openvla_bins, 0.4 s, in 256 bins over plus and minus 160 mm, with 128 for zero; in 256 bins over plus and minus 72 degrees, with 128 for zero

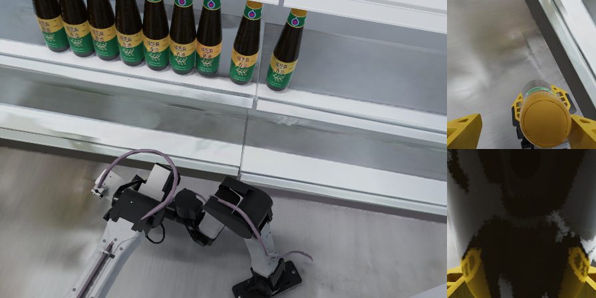R -255 142 1068, -94 -28 20, 32 -92 21, 61. L -243 123 896, -53 -4 84, 54 -78 31, 66. Camera 1108, 10 -54 -84

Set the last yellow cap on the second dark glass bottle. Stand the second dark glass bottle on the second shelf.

128 128 128 128 128 128 55 127 128 129 123 138 103 180
